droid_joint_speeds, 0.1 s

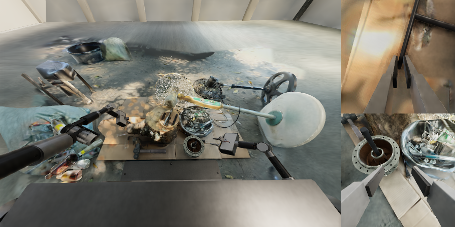R joints 85 -53 -93 -98 72 61 -57, 442 -339 210, 41 57 -71, 81 -58 0, 45. L joints -134 -79 124 -18 -61 55 88, 717 447 63, 12 -35 -93, -95 -30 -1, 9. Torso joints 11. Base. Camera 148 0 947, 62 0 -79, -1 -100 -1

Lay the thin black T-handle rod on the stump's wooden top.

[0.00, 0.00, 0.00, 0.00, 0.00, 0.00, 0.00, 0.46, 0.39, 0.36, 0.12, -1.03, 0.05, 0.24, -0.53, 1.00, 0.000, 0.000, 0.000, 0.00]
